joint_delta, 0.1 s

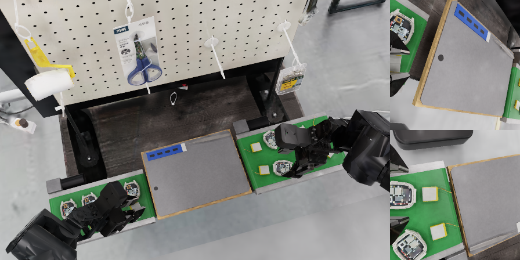R joints -41 -54 60 -90 -12 30 57, 468 -266 165, 8 41 -91, 98 -19 0, 57. L joints -41 47 -75 -82 38 14 -28, 468 140 109, 26 -66 -70, -93 -37 0, 25. Camera 161 56 1198, 40 -10 -91, -25 -97 0

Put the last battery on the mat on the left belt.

R500500500500500500500501 L501499500503499498500479
